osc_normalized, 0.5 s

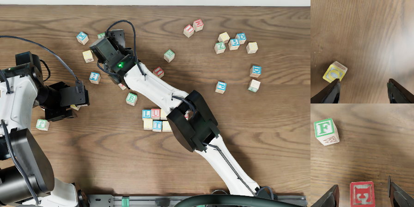R 509 151 62, 69 9 -72, 12 -99 -1, 50. L 289 280 107, 5 -33 -94, -98 -18 1, 49. Camera 24 36 911, 33 -2 -94, 0 -100 2

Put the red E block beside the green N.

[-0.003, 0.032, -0.111, -0.003, -0.001, 0.015, -0.03, 0.000, 0.000, 0.000, 0.000, 0.000, 0.000, -0.03]
